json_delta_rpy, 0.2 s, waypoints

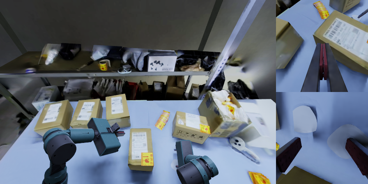R 403 -197 26, 36 1 -93, -93 1 -36, 66. L 469 82 151, 40 -59 -70, -82 -57 1, 0. Base. Camera 206 3 665, 73 0 -68, 1 -100 0

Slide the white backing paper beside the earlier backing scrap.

{"right": {"position": {"x": -3.2, "y": -2.1, "z": 0.7}, "rotation": {"roll": -0.4, "pitch": 0.7, "yaw": 0.2}, "grip": 0.77}, "left": {"position": {"x": 0.1, "y": 0.1, "z": 0.1}}}
